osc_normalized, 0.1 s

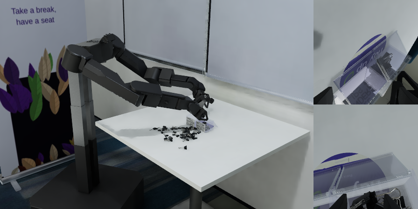R 640 109 67, 45 59 -67, 70 -70 -15, 32. L 598 263 58, 40 -72 -56, 62 -24 75, 60. Camera 987 -1670 802, -32 88 -34, 94 34 0

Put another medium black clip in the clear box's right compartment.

[0.003, -0.009, 0.002, 0.000, 0.000, 0.000, 0.22, 0.000, 0.000, 0.000, 0.000, 0.000, 0.000, -0.21]
